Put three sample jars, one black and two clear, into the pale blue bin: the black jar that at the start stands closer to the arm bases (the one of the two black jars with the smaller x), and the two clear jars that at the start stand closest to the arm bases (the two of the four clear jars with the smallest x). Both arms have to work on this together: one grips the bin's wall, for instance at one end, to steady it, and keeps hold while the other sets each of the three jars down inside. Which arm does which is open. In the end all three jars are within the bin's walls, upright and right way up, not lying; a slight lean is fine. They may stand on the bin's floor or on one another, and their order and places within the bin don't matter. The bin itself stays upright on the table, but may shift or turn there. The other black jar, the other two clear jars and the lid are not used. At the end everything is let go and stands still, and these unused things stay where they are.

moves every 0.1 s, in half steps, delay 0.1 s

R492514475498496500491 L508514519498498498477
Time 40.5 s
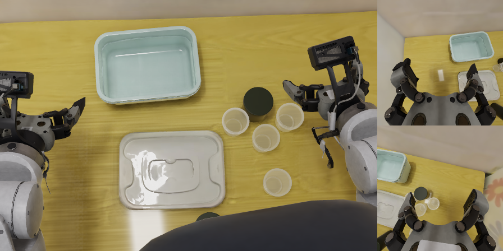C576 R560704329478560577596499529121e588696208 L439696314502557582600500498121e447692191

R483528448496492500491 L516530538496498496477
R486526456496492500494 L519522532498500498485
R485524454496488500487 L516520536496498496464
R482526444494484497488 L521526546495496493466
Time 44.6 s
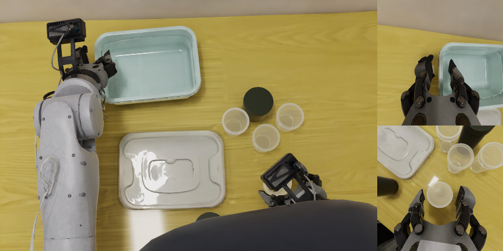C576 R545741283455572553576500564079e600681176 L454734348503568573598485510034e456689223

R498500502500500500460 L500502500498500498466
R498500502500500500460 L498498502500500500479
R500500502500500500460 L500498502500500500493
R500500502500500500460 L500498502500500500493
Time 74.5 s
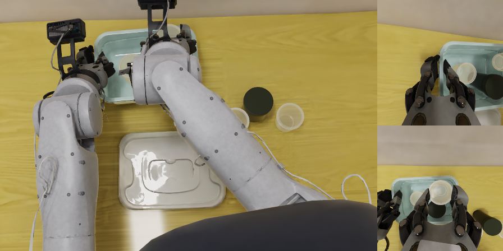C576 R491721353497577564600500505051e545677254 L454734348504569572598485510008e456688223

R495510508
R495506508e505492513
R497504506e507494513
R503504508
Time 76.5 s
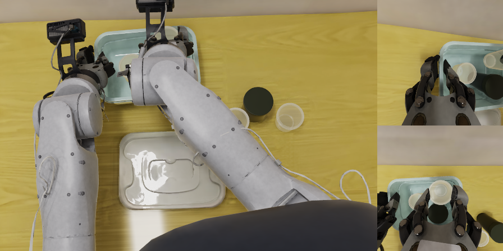C576 R490725354497576565600500504051e545676255 L454734348504569572598485510008e456688223

R499546492
R499530494
R499524494
R500522498
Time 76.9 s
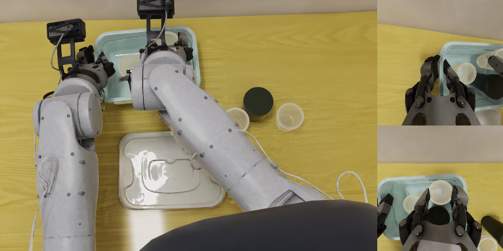C576 R490731354498576565600500504051e543676254 L454734348504569572598485510008e456688223

R500524496
R500522496
R498516496e505498509
R498516496e507496509
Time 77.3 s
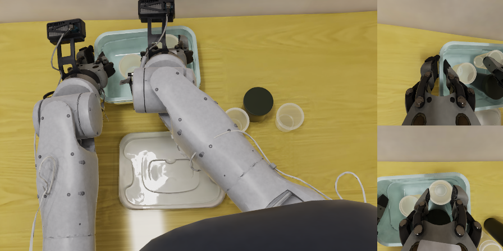C576 R489736353497577564600501504051e543676254 L454734348504569572598485510008e456688223

R506512505
R506510505
R502508502498500500515
R500504502498500502515
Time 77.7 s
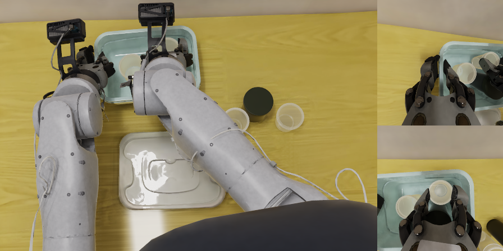C576 R490737354498576565600500504052e544676255 L454734348504569572598485510008e456688223

R500504500500500500512
hold
hold
hold
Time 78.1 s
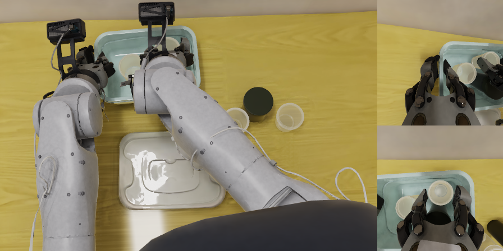C576 R490738354497576564600500504064e544675255 L454734348504569572598485510008e456688223

R500492498 L500500500500500500523
R500482498 L500500500500500500523
R502462500 L500498500500500500518
R504452502 L500496500
R502436504 L500482498
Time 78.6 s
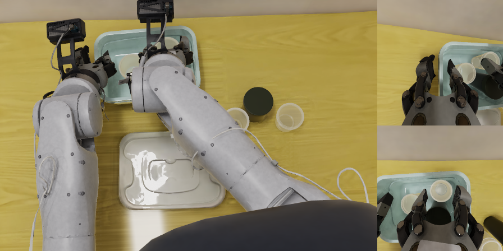C576 R490731353497577564600500504064e545676256 L454734348504569572598485509029e456688223

R502428504 L500470498
R502424502 L500452496
R502432496 L503440492
R503452494 L503448490
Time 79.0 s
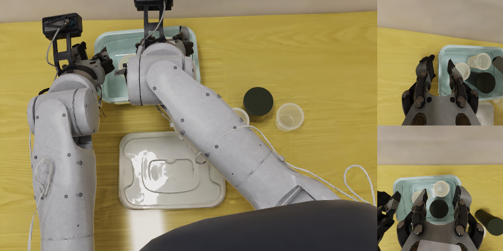C576 R490720352498577564600500504064e547676257 L454726347504569572598485510029e456688223

R503468494 L503466490
R502486496 L503488492
R502494500 L502496496
L502502496
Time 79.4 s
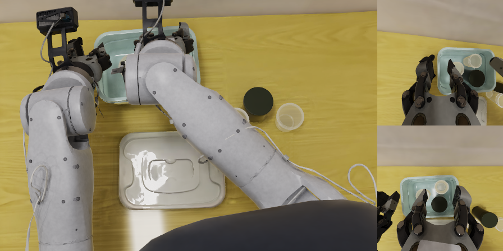C576 R490714351497576564600500504064e549676258 L454720346504569573598485510029e456689222

L502502496
L502504498
L502504498
L502504498
